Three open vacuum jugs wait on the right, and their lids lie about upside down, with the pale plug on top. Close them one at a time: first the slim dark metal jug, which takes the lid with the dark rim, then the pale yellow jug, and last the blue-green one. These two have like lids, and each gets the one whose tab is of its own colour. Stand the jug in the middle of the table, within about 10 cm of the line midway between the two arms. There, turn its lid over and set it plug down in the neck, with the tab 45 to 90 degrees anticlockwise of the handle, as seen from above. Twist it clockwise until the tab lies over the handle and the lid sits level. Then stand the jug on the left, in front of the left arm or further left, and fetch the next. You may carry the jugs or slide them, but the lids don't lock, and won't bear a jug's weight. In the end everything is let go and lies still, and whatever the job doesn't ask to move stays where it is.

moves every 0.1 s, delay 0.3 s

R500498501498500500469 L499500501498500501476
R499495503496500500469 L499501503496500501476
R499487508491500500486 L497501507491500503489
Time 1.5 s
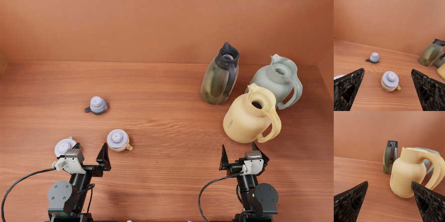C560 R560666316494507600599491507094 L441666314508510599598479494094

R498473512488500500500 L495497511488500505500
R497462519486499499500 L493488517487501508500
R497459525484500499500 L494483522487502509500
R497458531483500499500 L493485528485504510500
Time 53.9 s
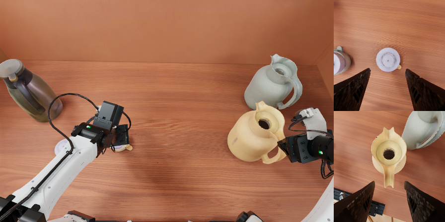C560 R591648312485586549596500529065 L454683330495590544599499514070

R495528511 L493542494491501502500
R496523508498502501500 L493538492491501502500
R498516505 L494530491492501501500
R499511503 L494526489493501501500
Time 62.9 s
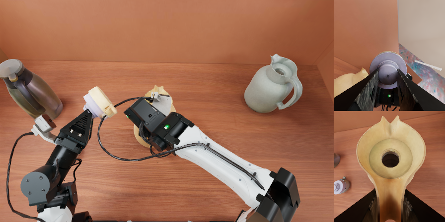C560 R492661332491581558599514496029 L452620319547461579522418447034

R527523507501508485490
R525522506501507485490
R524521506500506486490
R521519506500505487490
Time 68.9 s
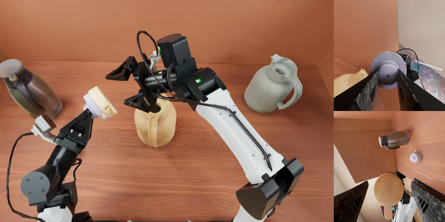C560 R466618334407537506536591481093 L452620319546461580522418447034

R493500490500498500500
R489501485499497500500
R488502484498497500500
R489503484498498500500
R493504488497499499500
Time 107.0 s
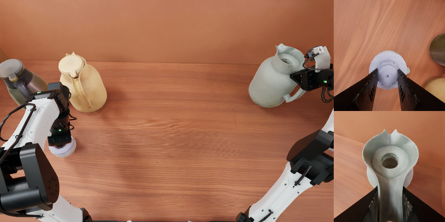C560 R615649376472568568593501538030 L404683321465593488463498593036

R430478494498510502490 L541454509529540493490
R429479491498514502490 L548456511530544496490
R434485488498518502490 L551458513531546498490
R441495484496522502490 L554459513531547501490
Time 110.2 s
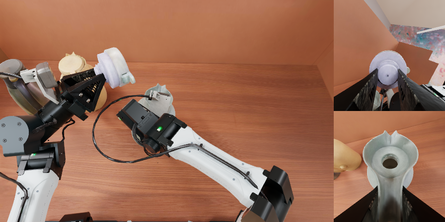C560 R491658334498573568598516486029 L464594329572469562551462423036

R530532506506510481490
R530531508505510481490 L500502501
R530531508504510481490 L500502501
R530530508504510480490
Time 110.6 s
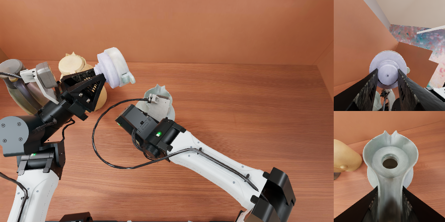C560 R490659333498571570598516486029 L464594329572469562551462423036

R530530508504510480490
R530530508504510481490
R530529508503510481490
R529528507502509481490
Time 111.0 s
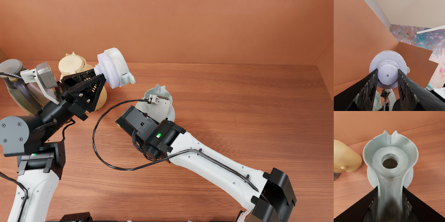C560 R490659333498570571598516486029 L464594329572469562551462423036

R529528507502508481490
R528528507501508481490
R527527507501507482490
R525526506501507483490
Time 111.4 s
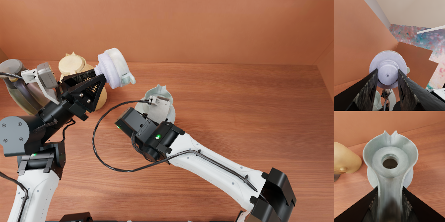C560 R491659334500569572597517484029 L464594329572469562551462423036

R522524505501506485490
R518521504501504488490
R514518503500503491490
R509515502500501494490
R504514500500500495490
R499513499501500495490
R494514497502501493490
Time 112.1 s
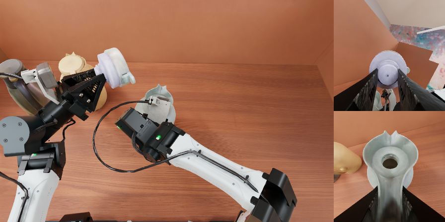C560 R491659334499569572597517485029 L464594329571469563551462423036

R489516496503501491490
R485519495504502489490
R484519496504503488490
R486519498504503489490
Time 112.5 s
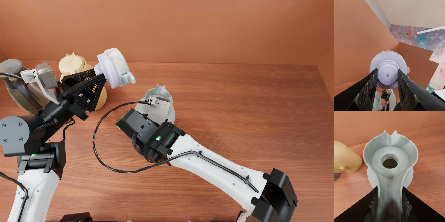C560 R490659333500568573598515487029 L464594329571469563551462423036

R488519498504504490490
R492518500503504492490
R495517501503505494490
R497516501502504496490
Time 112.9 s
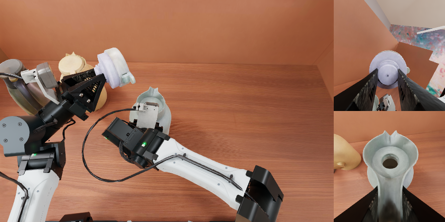C560 R485661331505565576599505489029 L464594329571469563551462423036

R498514502501504497490
R499514502501504497490
R499514502501504497490
R499514502501504497490
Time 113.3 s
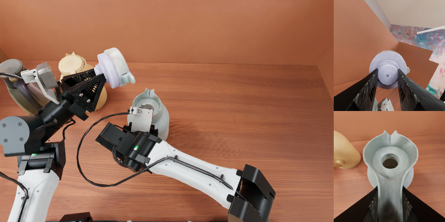C560 R483662330506564577599503489029 L464594329571469563551462423036

R499514502501504497490
R500513502500503497490
R501513502500503497490
R501513501500503497490
R501512501500502497540
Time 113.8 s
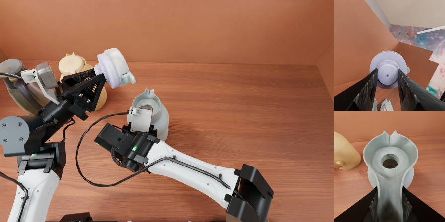C560 R483662330507563577599503488029 L464594329571469563551462423036

R501511501499502497540
R502503496500502495540
R503490491502501494526
R502478482503501495519
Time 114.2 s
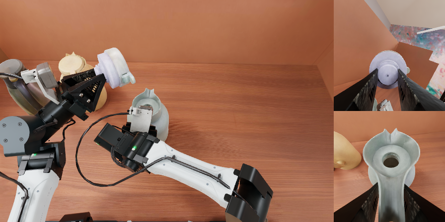C560 R481665330506565576599506487067 L464594329571469563551462423036

R500470475503500497506
R501465480502502505500
R504461487500505512500
R511458500495508524500
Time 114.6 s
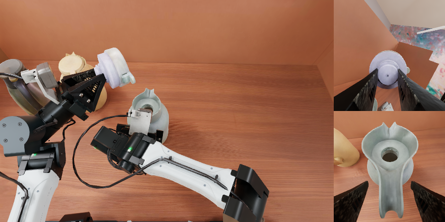C560 R481662324509568573599502486093 L464594329571469563551462423036

R516454509492510534500
R521454518489512541500
R521458519486512544500
R519463517484509544500
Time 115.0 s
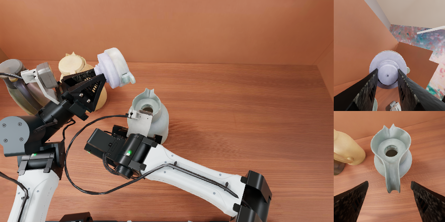C560 R481653321498574568595523478093 L464594329571469563551462423036

R516467515483507545500
R512465514484502545500
R508462514485498545500
R502453514490489544500
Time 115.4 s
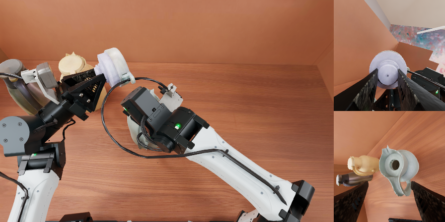C560 R487637332467572561565564459093 L464594329571469563551462423036

R497446513495483542500
R489442505503473537500
R483439498509466533500
R477449489513463525500
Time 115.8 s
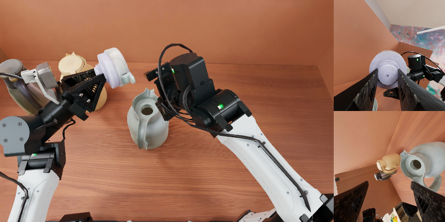C560 R490619343433549556524585454093 L464594329571469563551462423036

R475461485515464518500
R479476483512471511500
R486485484510478506500
R494493490506488502500
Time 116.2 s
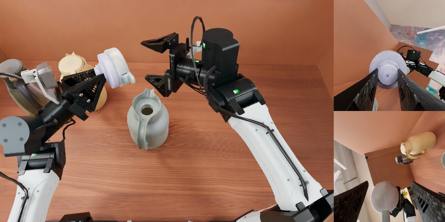C560 R483599344407513533503596473093 L464594329571469563551462423036

R499496496505495500500
R501498501504499500500
R502499504504501500500
R502501506504503499500
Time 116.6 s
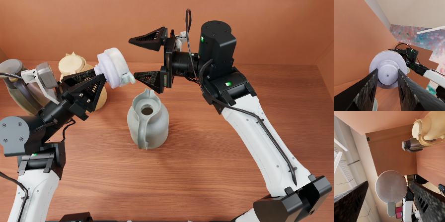C560 R479595340401505516502598478093 L464594329571469563551462423036

R502503507503503499500
R502502507503503499500
R502503507503503499500
R501502505502502499500
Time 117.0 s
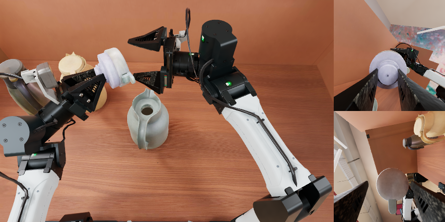C560 R479594339401504513502598479093 L464594329571469563551462423036

R501501503
R501500502
hold
hold
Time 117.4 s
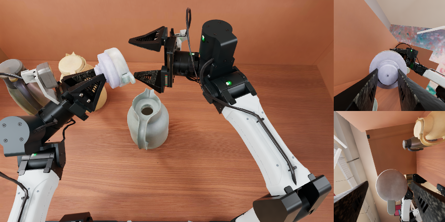C560 R479595340401505514502598482093 L464594329571469563551462423036

hold
hold
R498500499
R495501497
